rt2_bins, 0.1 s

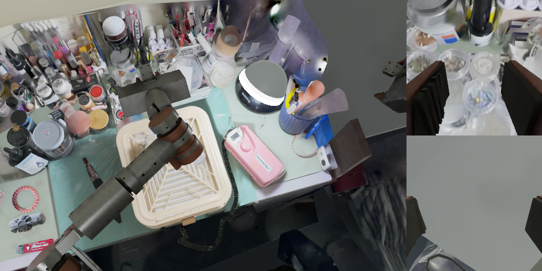R 461 -438 105, 30 2 -95, 63 -76 18, 72. L 660 75 59, 64 0 -77, 0 -100 0, 39. Camera 218 88 1021, 27 -9 -96, -32 -95 0

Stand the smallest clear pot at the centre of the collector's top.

0 128 128 128 128 128 128 1 127 129 125 128 128 128 117
